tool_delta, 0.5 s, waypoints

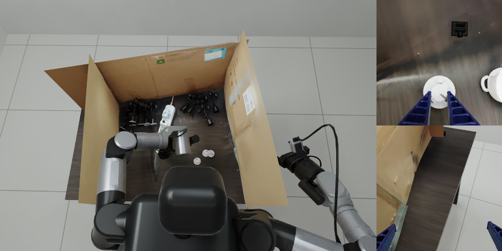R 396 1074 281, -30 59 75, 94 4 35, 103. L -167 1256 318, -49 87 10, 19 -1 98, 20. Camera 1305, -1 94 34, 100 1 0

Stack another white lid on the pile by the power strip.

L499500500500500501517
